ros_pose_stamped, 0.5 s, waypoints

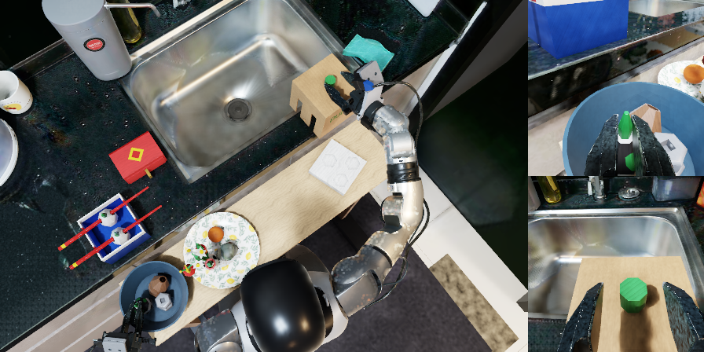R 438 -280 167, 91 33 -23, 33 -94 -2, 47. L 126 316 -8, 90 -42 -13, -42 -91 1, 10. Camera 4 45 1070, 29 -10 -95, -33 -95 0
right_pose: {position: {x: 0.4383, y: -0.2804, z: 0.1669}, orientation: {x: -0.775, y: -0.126, z: -0.608, w: 0.113}}
right_gripper: {position: 0.0466}
left_pose: {position: {x: 0.1262, y: 0.3159, z: -0.0084}, orientation: {x: 0.734, y: -0.156, z: 0.644, w: 0.146}}
left_gripper: {position: 0.0098}

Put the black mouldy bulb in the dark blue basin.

right_pose: {position: {x: 0.4474, y: -0.2791, z: 0.1500}, orientation: {x: -0.776, y: -0.126, z: -0.608, w: 0.110}}
right_gripper: {position: 0.0459}
left_pose: {position: {x: 0.1261, y: 0.3150, z: -0.0113}, orientation: {x: 0.735, y: -0.160, z: 0.643, w: 0.146}}
left_gripper: {position: 0.0000}
